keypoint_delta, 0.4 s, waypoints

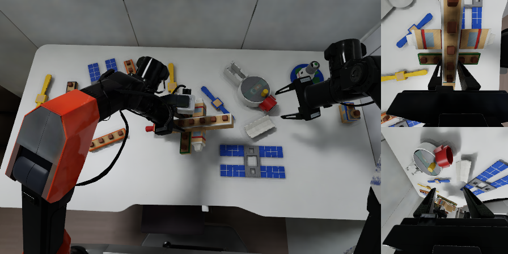R 259 560 255, -45 88 17, 27 31 -91, 61. L -24 597 209, 59 80 -8, -5 -6 -100, 31. Camera 690, 0 95 32, 100 0 0

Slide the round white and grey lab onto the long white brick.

R486507523468472501535511556 L459498510428534509442528442
